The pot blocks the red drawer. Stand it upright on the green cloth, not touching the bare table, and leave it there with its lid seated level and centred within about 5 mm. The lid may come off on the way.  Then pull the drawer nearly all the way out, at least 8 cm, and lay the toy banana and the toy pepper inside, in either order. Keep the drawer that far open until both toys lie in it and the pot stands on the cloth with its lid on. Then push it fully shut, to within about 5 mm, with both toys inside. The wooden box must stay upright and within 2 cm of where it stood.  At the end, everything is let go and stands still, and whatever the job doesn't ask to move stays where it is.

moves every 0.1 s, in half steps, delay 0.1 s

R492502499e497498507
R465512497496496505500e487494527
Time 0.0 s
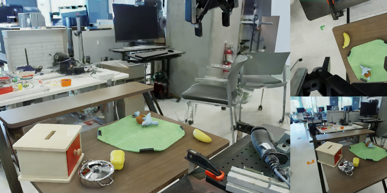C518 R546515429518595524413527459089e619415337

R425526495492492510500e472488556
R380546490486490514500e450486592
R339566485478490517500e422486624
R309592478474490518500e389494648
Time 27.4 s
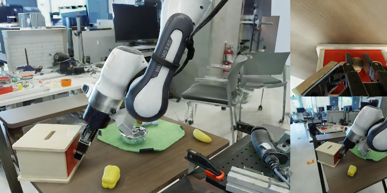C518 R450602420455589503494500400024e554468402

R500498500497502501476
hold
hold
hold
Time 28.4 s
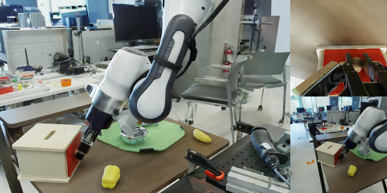C518 R453602420452588502493498400024e555467403

R602494492503498493490
R605494493503498493490
R607492494503498493490
R601492494503498493490
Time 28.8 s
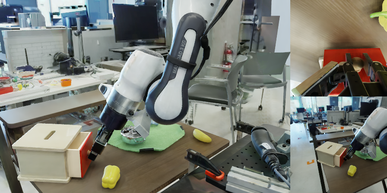C518 R463602419452588502492498400024e557463403

R594492495505496493490
R574490496505496493490
R559490497505496493490
R544490498505496493490
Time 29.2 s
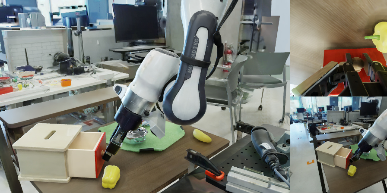C518 R472602418452588502491497400024e558460402

R535490498505496493490
R528490500505496493490
R526490499505496493490
R523490500505496493490
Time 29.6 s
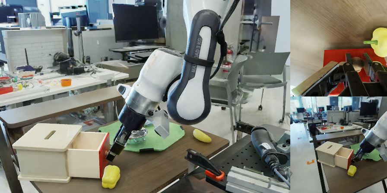C518 R474602418453588502491498400024e559459402

R523490500505496493490
R522490500505496493490
R522490500504496495490
R520490499504496495526
R513490499503496497526
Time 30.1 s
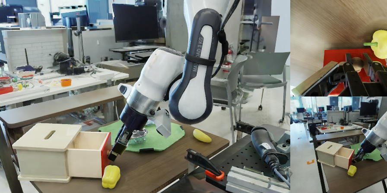C518 R476602418454589503493500400029e559457401

R526488495501498498526
R540490492499500497517
R560462500498504499511
R576432510496510499500
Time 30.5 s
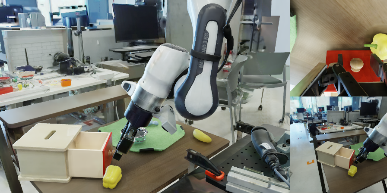C518 R481600419456590504493501400051e561453400

R582434525496518499514
R588448538494526498510
R585470541493528495509
R583490541493530495511
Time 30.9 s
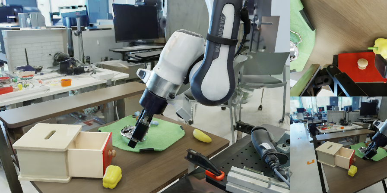C518 R495591425458591508481500402066e568445399

R580500544492532493511
R573504543494532493508
R574504548494536493512
R575504550492538493512
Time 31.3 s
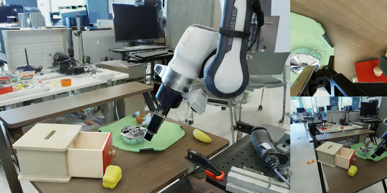C518 R506591431463592512468499405078e572441399

R573504550492538493509
R575504550494536493500
R578504554494534493500
R575506550494532493500
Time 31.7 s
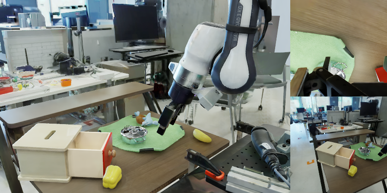C518 R518590439468594516451498413088e576439399

R577506551494532493500
R578506554494532493500
R574506552494530493500
R574506552494530493500
